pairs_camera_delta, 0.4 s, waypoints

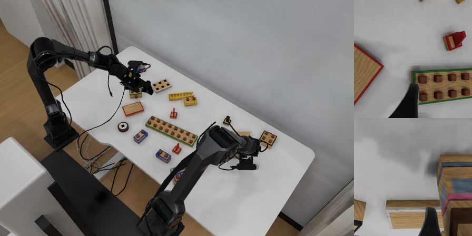R 273 135 1312, 1 13 99, -100 -3 2, 51. L -147 -122 1346, 46 38 80, 82 15 -55, 77. Camera 1182, 0 -61 -79

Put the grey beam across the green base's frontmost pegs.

R: position x=+0 y=-2 z=-14 rotation rx=+0.3 ry=-0.2 rz=+0.1 grip=+3 | L: position x=+0 y=+0 z=+0 grip=-1
